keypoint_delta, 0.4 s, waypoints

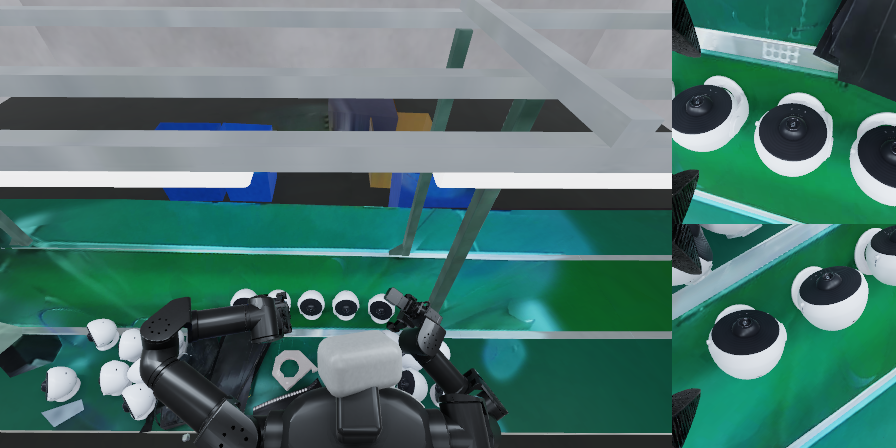R 234 1125 595, -22 84 50, 56 -31 77, 92. L -182 1126 597, 6 84 54, -20 -52 83, 92. Camera 1314, 0 73 69, 100 -1 0

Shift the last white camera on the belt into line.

R482525603543517427503544458 L440498425461440527445491554
